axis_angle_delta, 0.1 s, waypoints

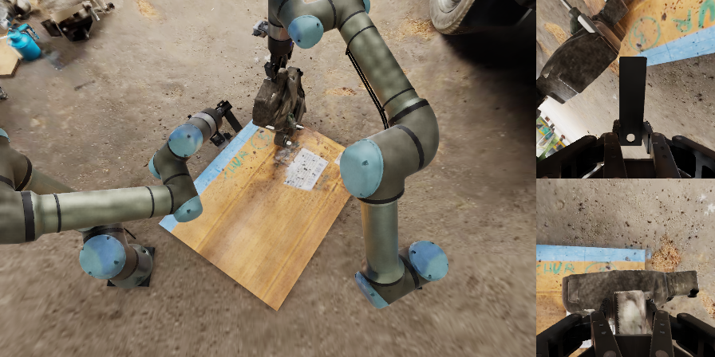R 600 -36 328, 0 0 -100, 84 -54 0, 49. L 484 151 283, 78 -19 -60, -28 75 -60, 31. Camera -142 3 1117, 41 -1 -91, 1 -100 1

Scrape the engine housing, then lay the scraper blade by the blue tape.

right position: -0.1 -1.3 0.2; rotation: 0.00 -0.03 -1.00 17.8; gripper: 1.2
left position: 0.5 -0.1 -0.3; rotation: 0.70 0.45 -0.55 12.6; gripper: 0.1
